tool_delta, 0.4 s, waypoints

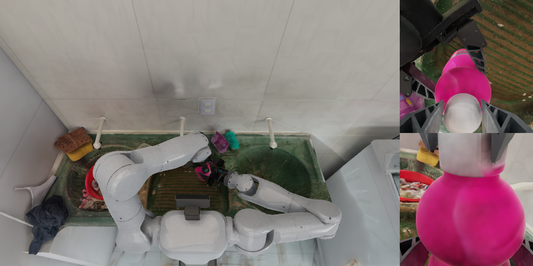R 3 1049 522, -78 30 55, 50 -23 83, 60. L -2 972 501, 8 97 22, -89 17 -42, 33. Camera 1237, -1 82 57, 100 1 0

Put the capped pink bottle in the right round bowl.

R501501500500500500459 L498500499500500509467
